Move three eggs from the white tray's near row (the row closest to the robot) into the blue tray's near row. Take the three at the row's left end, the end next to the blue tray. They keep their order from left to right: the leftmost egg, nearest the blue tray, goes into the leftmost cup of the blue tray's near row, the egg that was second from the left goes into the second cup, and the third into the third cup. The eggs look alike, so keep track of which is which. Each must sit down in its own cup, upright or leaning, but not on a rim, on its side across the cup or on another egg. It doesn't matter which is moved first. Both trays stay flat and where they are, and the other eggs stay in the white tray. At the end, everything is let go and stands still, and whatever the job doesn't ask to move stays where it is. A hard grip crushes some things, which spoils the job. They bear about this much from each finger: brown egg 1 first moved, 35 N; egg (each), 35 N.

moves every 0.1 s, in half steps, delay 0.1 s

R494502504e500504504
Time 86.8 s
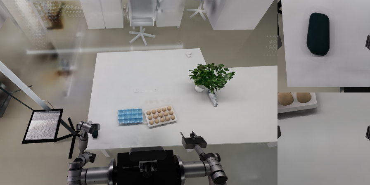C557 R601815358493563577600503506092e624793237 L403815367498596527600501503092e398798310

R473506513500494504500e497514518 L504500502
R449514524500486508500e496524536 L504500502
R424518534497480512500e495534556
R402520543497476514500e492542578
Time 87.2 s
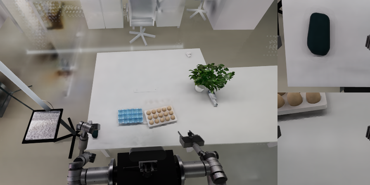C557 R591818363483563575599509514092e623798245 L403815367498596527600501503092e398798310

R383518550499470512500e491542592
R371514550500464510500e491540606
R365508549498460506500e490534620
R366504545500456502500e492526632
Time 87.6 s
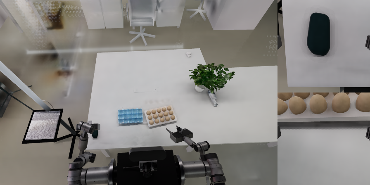C557 R564822374459563566590518539092e622805266 L403815367498596527600501503092e398798310

R372500542502454498500e492512632
R386502536500456492500e491500636
R402500535501458488500e491488636
R420500534503462484500e494476628
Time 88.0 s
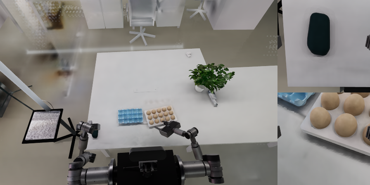C557 R539823382443566549573515567092e620806294 L403815367498596527600501503092e398798310

R440502535503466482500e494468616
R460502534503470480500e495464602
R476498533503478480500e498462586
R487498527505482484500e499464568
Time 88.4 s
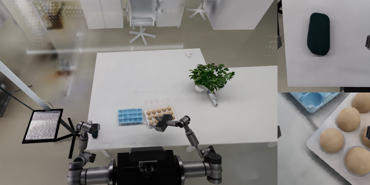C557 R530824389443574537558505581092e619800316 L403815367498596527600501503092e398798310

R493498522503488488500e500474546
R497498512502494492500e497484528
R500500504e502494508
hold
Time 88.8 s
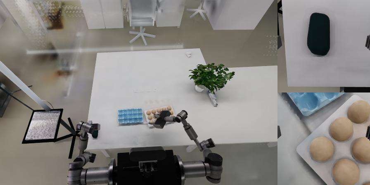C557 R529824392445576534554501584092e618795324 L403815367498596527600501503092e398798310

hold
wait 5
R502512498500500500495
R504524496500502500495
R504528496498502500489
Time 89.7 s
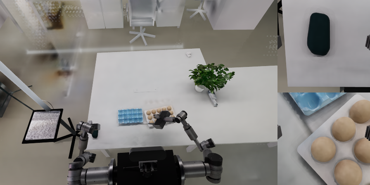C557 R528826392445576535554500584089e619796323 L403815367498596527600501503092e398798310

R504526498498500500489
R502526498500500500489
R502528498500500500489
R500516498500500500489
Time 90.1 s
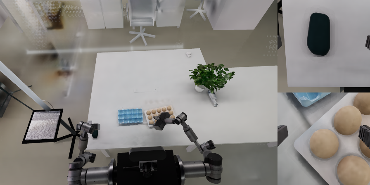C557 R529832392445576534554501584073e619797320 L403815367498596527600501503092e398798310

R500516500500500500489
R500524500500500500489
R500522498500500500490
R500516500500500500493
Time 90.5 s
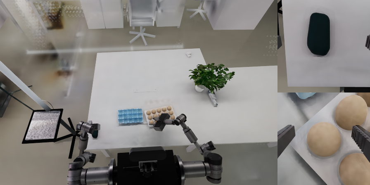C557 R529836391445576535554501584058e620798318 L403815367498596527600501503092e398798310

R500510500500500500491
R500508500500500500492
R500504500500500500489
R500500500500500500489
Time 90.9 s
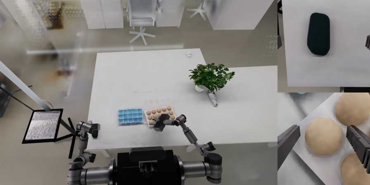C557 R529838392445576535554501584046e620799318 L403815367498596527600501503092e398798310

R500500500500500500489
R500500500500500500489
R500500500500500500489
R500500500500500500495
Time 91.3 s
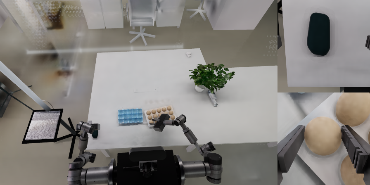C557 R529838392445576535554501584038e620799318 L403815367498596527600501503092e398798310

R500500500500500500495
R500476500500500500495
R500450500500500500505
R500430502
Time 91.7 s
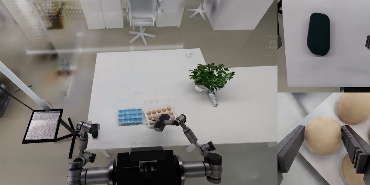C557 R529833391446577534554501584038e620798320 L403815367498596527600501503092e398798310

R500418502
R500452502
R500488500
hold
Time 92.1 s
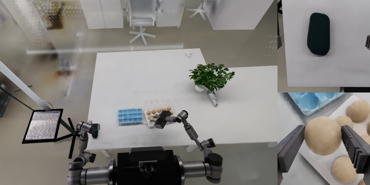C557 R530822392445576535554500584038e619795324 L403815367498596527600501503092e398798310

hold
hold
hold
R492500508e492500504
R467502522500506504500e467500510
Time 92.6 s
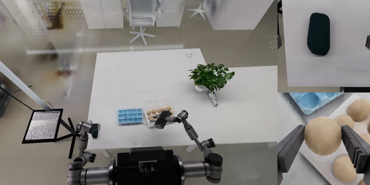C557 R529823392445576534554501584038e616795325 L403815367498596527600501503092e398798310

R434502539498510506500e437500519
R402502547498510508500e409494528
R376502546498510508500e389488527
R358506533498508504500e373480522
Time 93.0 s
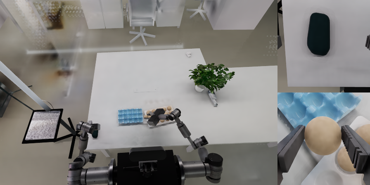C557 R510824402445574537561506579038e600793329 L403815367498596527600501503092e398798310

R345506516498506502500e365470513
R342506494498504500500e368462504
R349506477502500496500e376458492
R366506463504496492500e389458485
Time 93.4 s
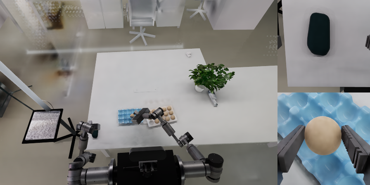C557 R474827401447576539564505577038e571786329 L403815367498596527600501503092e398798310

R388502456504494492500e409460481
R418502462504494494500e435470481
R451500476e463482486
R481498489e486494495
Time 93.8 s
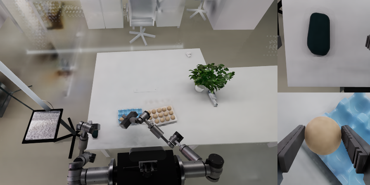C557 R459827394449577539561501579038e558780327 L403815367498596527600501503092e398798310

hold
hold
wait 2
R498508506
R496514510
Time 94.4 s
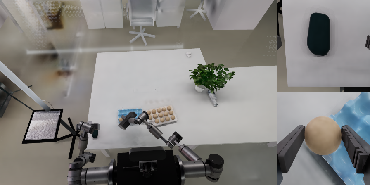C557 R458828394449577539561501579038e557780327 L403815367498596527600501503092e398798310

R496516510500502500500
R496518508
R498520504
R500520500
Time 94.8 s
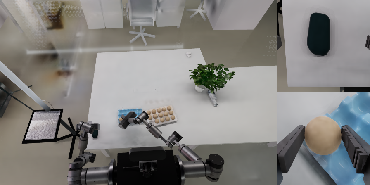C557 R458832397449576540563501578038e556779327 L403815367498596527600501503092e398798310

R500520500
R500522500
R500518500
R500514498
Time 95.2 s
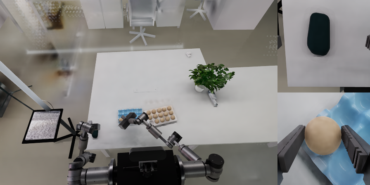C557 R458836397449576540563501578038e556779326 L403815367498596527600501503092e398798310

R500510500
R500506500
R500502500502500500517e494504490
R498500500502500500517e494502490
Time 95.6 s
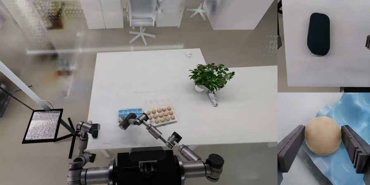C557 R458838397450576540562500578046e556779326 L403815367498596527600501503092e398798310

R500484498500500500509
R500462500
R512428501
R524400501
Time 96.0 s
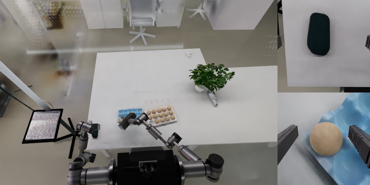C557 R458829396449576540562501579055e556779325 L403815367498596527600501503092e398798310

R516442503
R504490502
hold
hold
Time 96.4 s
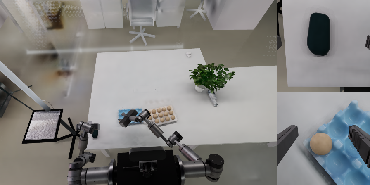C557 R460821396449576540562501578055e558779327 L403815367498596527600501503092e398798310

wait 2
R510502502498500500500e506504502
R540508508494500502500e526518503
R579516518490500506500e554538501
R617524522488500507500e578554496
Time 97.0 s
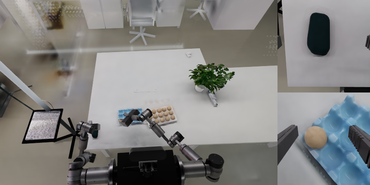C557 R472823399447577536562506579055e567785327 L403815367498596527600501503092e398798310

R651528521490500507500e599564487
R677528515496498506500e613566474
R694524502500496502500e622562462
R697520490504496498500e620552454
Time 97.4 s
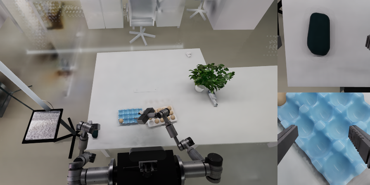C557 R505827401443576533559510580055e585796322 L403815367498596527600501503092e398798310

R685512477508494494500e615540448
R660508468508492492500e599528451
R622504472508494492500e576516460
R569502479504496494500e545508476
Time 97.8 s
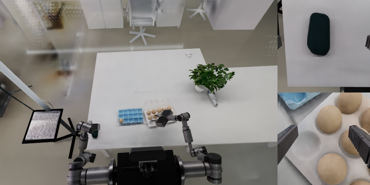C557 R540828396445576535555502583055e605802314 L403815367498596527600501503092e398798310

R524502491e514502493
R504500498
hold
hold
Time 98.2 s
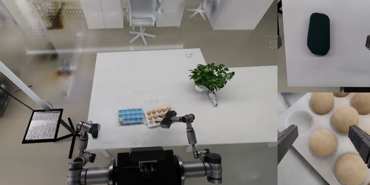C557 R543829395446576535555501584055e609803311 L403815367498596527600501503092e398798310

hold
R500510500502502500500
R498520500
R498524498
R500522498500502498500
R500522498
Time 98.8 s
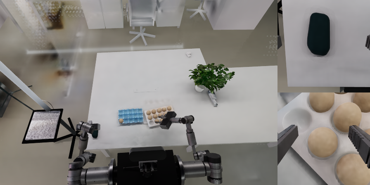C557 R542832395446576537556499583055e609804309 L403815367498596527600501503092e398798310

R500524500
R500520500
R500514500
R500510500500500500495
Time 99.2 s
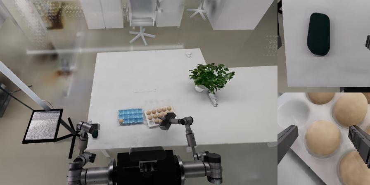C557 R542837395447576537556499583054e609805307 L403815367498596527600501503092e398798310

R500508500500500500495
R500504500500500500489
R500502500500500500489
R500500500500500500489
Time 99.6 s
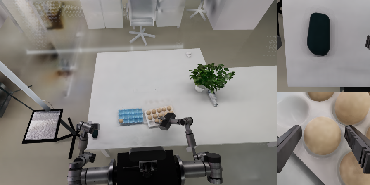C557 R542838395447576537556499583043e609805307 L403815367498596527600501503092e398798310

R500500498500500500489
R500500500500500500489
R500500500500500500489
R500500500500500500495
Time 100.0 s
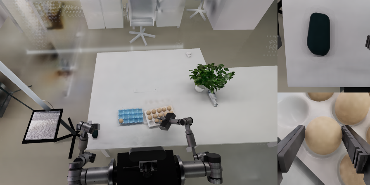C557 R542838395447576537556499583038e609805307 L403815367498596527600501503092e398798310

R500500500500500500495
R500474500500500500495
R500452500500500500505
R500432500
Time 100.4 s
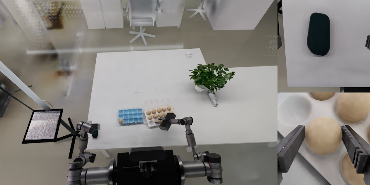C557 R543832394447577536556500583039e609804310 L403815367498596527600501503092e398798310

R500418500
R500450502
R500488502
hold
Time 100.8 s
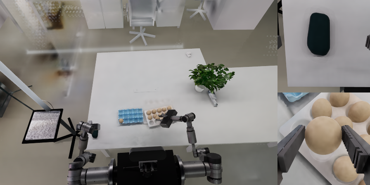C557 R542822395447576537556499583039e608802314 L403815367498596527600501503092e398798310

hold
R482502505498502502500e490498507
R433508517494504506500e461494522
R373514526490506509500e428484537
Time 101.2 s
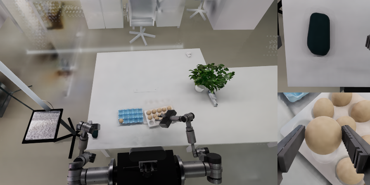C557 R536824396446576536558503582039e603801316 L403815367498596527600501503092e398798310

R325514523490506507500e402474545
R299512514494506504500e386462544
R294508502498504500500e382452540
R308502493506502494500e386444532
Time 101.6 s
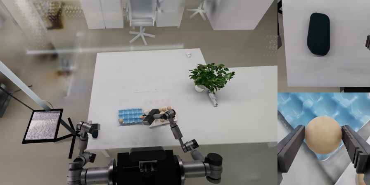C557 R495828399445577534562510578039e583794324 L403815367498596527600501503092e398798310

R340496488512500493500e401446519
R382494488512500493500e425456510
R432496491508500496500e454472504
R476496497e484490499
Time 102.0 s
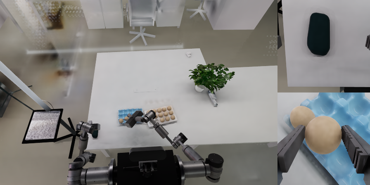C557 R469827396449576539562501578039e566786327 L403815367498596527600501503092e398798310

hold
hold
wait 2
R502512498
R506522498500498498500
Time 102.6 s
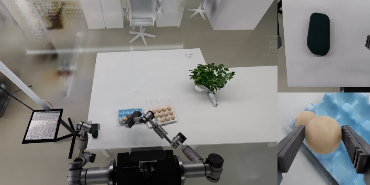C557 R469827397449576540562501578039e565785327 L403815367498596527600501503092e398798310

R506526498
R502526498
R500526498
R500526500
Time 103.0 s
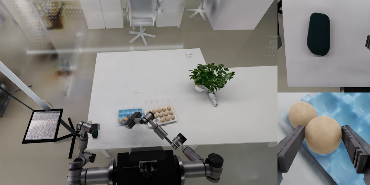C557 R470833397449576540562500579039e566787326 L403815367498596527600501503092e398798310

R500520500
R500516500
R500510500
R500506500
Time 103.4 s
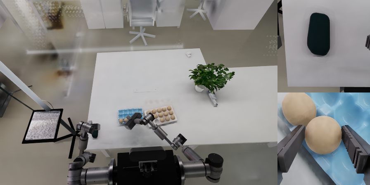C557 R470837397449577540562500578039e566787325 L403815367498596527600501503092e398798310

R500502500500498500516
R500500498500498500516
R500482500500500500509
R500462500
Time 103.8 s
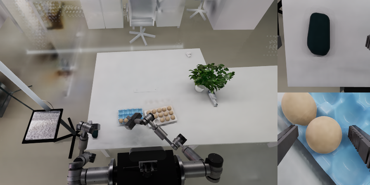C557 R470837396450577539561500579054e566787326 L403815367498596527600501503092e398798310

R512428501
R524400501
R516440503
R504488502
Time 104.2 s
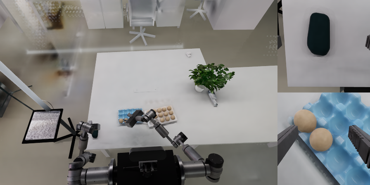C557 R472820397449576540561500579054e567785329 L403815367498596527600501503092e398798310

hold
hold
hold
R516504503498500502500e510506500
R560516511492500504500e540522498
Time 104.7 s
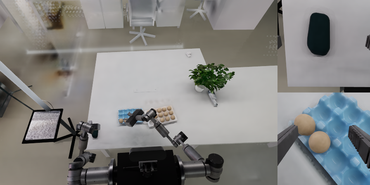C557 R474821397449577539561501579054e571787329 L403815367498596527600501503092e398798310

R617530520488500505500e576540492
R667536524488500505500e607552481
R707534520494500506500e630554466
R728524507500498504500e642550453
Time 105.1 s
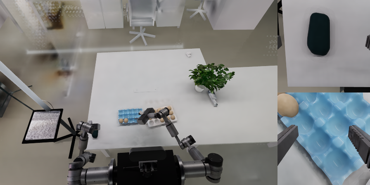C557 R507827402445576533560509580054e590795325 L403815367498596527600501503092e398798310

R729514491504496498500e639536445
R707502482510494494500e625520444
R661496478510494493500e599510451
R595496483506496492500e558502469
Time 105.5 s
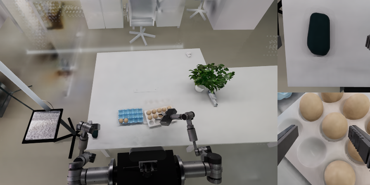C557 R551828399446576535557502582054e614801315 L403815367498596527600501503092e398798310

R534498492e521500489
R506500498
hold
hold
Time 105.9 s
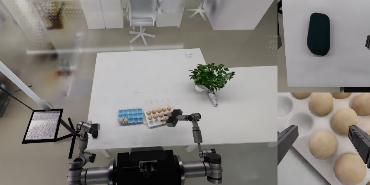C557 R555827398447577536556500583054e619801312 L403815367498596527600501503092e398798310

hold
R500510498
R500520498
R500524498
R500526498
R500526500
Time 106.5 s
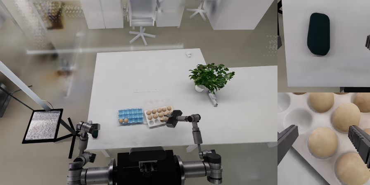C557 R555832397446576536556500583054e619802310 L403815367498596527600501503092e398798310

R500524500
R500520500
R500516500
R500510500500500502495
